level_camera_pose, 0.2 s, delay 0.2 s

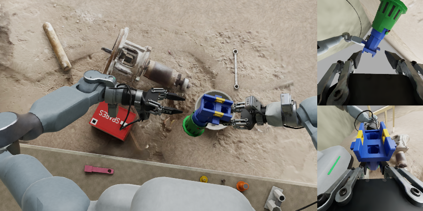R 191 1169 212, -90 42 3, 17 29 94, 34. L 73 1143 244, 98 -4 -19, 17 65 74, 67. Camera 1551, 0 98 21, 100 0 0
R548792303410542503517529594034 L518786311598496481517565574067

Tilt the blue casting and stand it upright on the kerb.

R544792301403526503518561578000 L518786311598496481517565574068
